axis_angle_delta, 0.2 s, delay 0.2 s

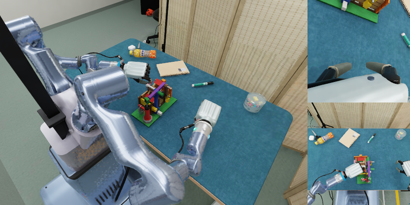R 378 -322 164, 29 50 -82, 89 18 42, 27, tips -6 72 133, -4 122 140, -12 86 85, -30 85 81, -49 91 78. L 351 -26 179, 40 -38 -83, 27 -82 50, 0, tips -8 84 129, -6 110 137, 5 86 86, 23 87 81, 41 93 79. Camera -130 -521 780, 49 47 -73, 68 -73 0

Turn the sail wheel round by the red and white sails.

right position: 0.0 0.0 0.0; rotation: -0.40 0.42 -0.82 0.1; gripper: 3.0; thumb: 0.0 0.1 0.0; middle: 0.0 0.0 0.0
left position: -0.1 0.2 -2.0; rotation: 0.88 -0.44 0.17 0.5; thumb: 0.0 0.0 0.0; index: 0.0 0.0 0.0; ring: 0.0 0.0 0.0
